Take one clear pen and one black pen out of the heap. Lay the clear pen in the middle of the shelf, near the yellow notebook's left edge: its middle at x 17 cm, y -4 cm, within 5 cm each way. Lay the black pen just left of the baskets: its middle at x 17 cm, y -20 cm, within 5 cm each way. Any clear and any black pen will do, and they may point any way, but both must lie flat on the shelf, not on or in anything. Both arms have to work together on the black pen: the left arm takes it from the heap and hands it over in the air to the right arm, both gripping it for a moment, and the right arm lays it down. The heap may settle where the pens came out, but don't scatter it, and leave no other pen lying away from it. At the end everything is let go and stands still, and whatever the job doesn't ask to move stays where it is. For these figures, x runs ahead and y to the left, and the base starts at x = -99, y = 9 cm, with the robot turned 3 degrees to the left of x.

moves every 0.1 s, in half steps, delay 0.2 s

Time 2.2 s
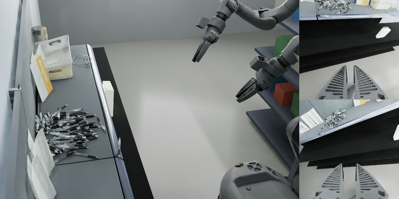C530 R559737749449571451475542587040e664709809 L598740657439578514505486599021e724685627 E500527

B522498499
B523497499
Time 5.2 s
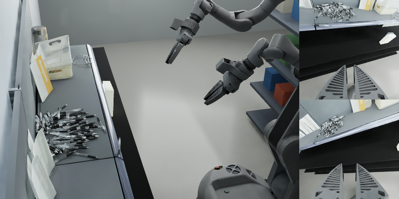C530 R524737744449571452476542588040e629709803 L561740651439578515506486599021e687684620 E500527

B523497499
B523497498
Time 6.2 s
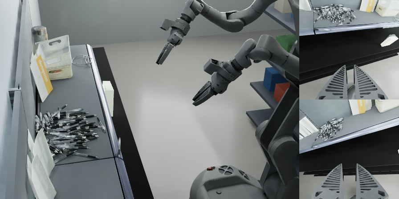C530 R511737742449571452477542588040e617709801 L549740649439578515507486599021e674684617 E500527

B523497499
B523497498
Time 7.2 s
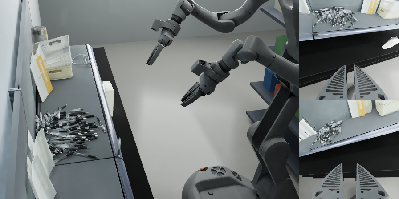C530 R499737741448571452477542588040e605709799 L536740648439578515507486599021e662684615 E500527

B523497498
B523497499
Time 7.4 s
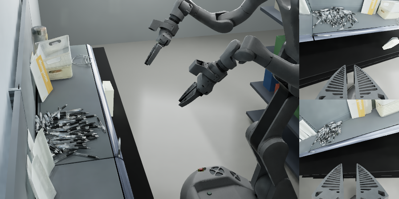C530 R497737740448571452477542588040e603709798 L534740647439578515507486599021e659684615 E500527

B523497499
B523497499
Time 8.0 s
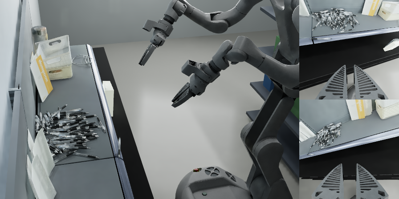C530 R490737739448571453477542588040e596709797 L527740646439578515507486599021e652684613 E500527

B523497499
B523497499
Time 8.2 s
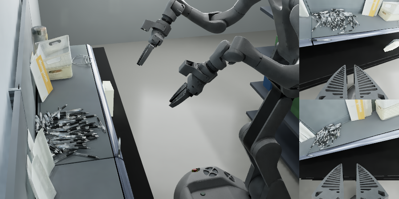C530 R487737739448571453478542588040e593709797 L523740646439578515507486599021e649684613 E500527

B523497499
B523497499
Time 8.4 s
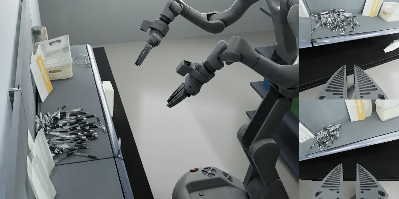C530 R484737739448571453478542588040e591709797 L521740646439578516508486599021e646684613 E500527

B523497499
B523497499
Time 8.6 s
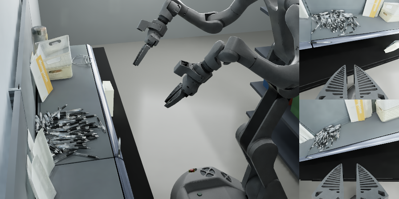C530 R482737739448571453478542588040e588709796 L518740645439578516508486599021e644684612 E500527

B523497499
B523497498
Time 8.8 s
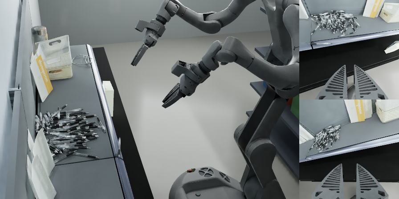C530 R479737738448571453478542588040e586709796 L516740645439578516508486599021e641684612 E500527

B523497498
B522497499
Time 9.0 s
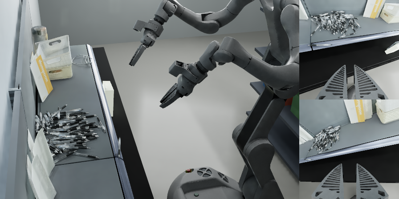C530 R477737738448571453478542588040e584709796 L514740645439578516508486599021e639684611 E500527

B522497499
B522497499
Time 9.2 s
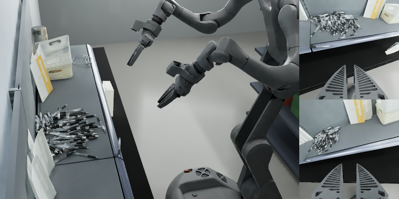C530 R474737738448571453478542588040e581709795 L510740644439578516508486599021e636684611 E500527

B523497499
B523497499
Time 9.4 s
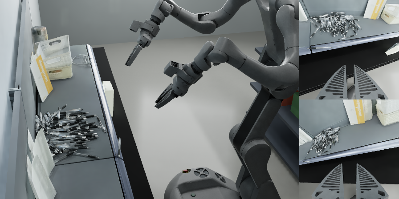C530 R472737738448571453478542588040e579709795 L508740644439578516508486599021e633684610 E500527

B523497499
B523497499
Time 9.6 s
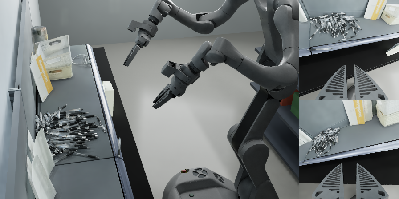C530 R470737737448571453478542588040e576709794 L506740644439578516508486599021e631684610 E500527

B523497499
B523497498
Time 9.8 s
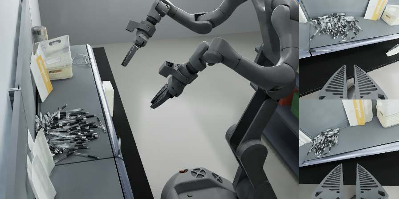C530 R467737737448571453478542588040e574709794 L503740643439578516508486599021e628684610 E500527

B523497498
B523497499
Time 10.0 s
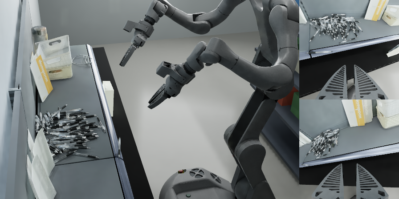C530 R465737737448571453478542588040e571709794 L500740643439578516508486599021e626684609 E500527

B523497499
B523497499
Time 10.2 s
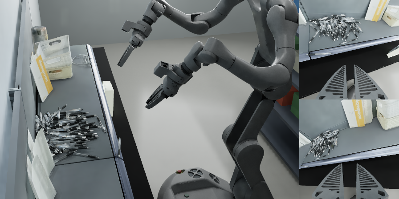C530 R463737737448571453478542588040e569709793 L498740643439578516508486599021e624684609 E500527

B523497499
B523497499
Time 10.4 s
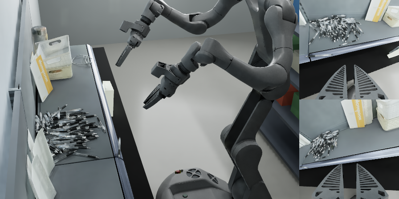C530 R460737736448571453478542588040e566709793 L495740643439578516508486599021e620684608 E500527

B523497499
B523497498
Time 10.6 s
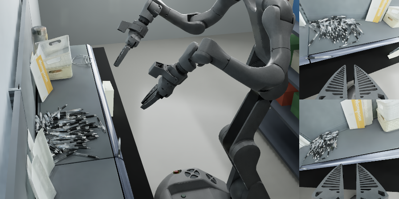C530 R457737736448571453478542588040e564709793 L493740642439578516508486599021e618684608 E500527

B523497498
B523497499
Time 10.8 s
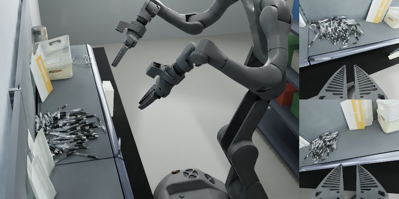C530 R455737736448571453478542588040e561709792 L490740642439578516508486599021e615684608 E500527

B523497499
B523497499
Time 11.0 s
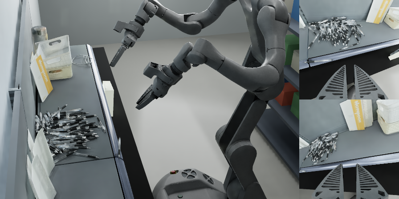C530 R452737735448571453479542588040e559709792 L487740642439578516509486599021e613684607 E500527

B522497499
B522497499
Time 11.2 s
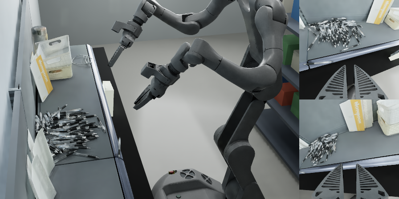C530 R450737735448571453479542588040e557709791 L485740641439578516509486599021e610684607 E500527

B522497499
B523497499
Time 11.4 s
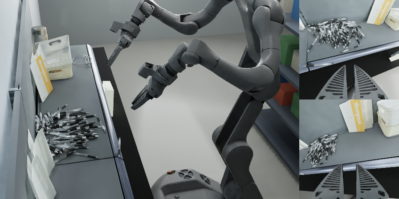C530 R447737735448571453479542588040e554709791 L482740641439578516509486599021e607684606 E500527

B523497499
B523497498
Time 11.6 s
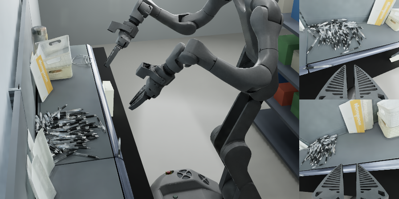C530 R445737735447571453479542588040e552709791 L480740641439578516509486599021e605684606 E500527

B523497498
B523497498
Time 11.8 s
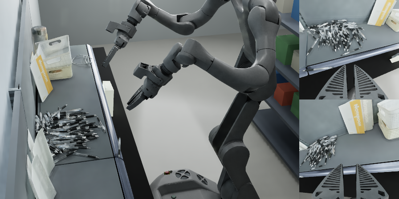C530 R442737734447571453479542588040e549709790 L477740640439578516509486599021e602684606 E500527

B523497499
B518497500
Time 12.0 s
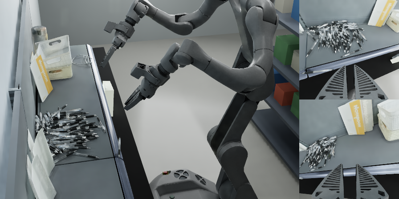C530 R440737734447571453479542588040e547709790 L475740640439578516509486599021e600684605 E500527

B513498500
B508498499
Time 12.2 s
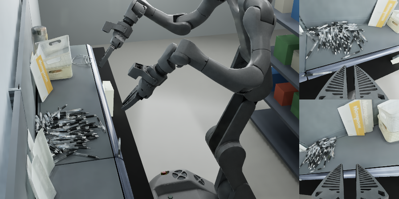C530 R437737734447571454479542588040e545709790 L472740640439578516509486599021e597684605 E500527

B505499499
hold
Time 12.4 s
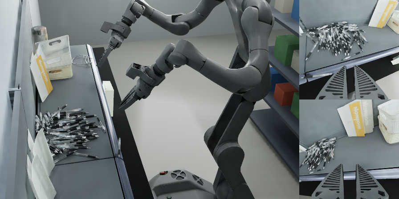C530 R436737734447571454479542588040e543709790 L471740640439578516509486599021e596684605 E500527

hold
hold
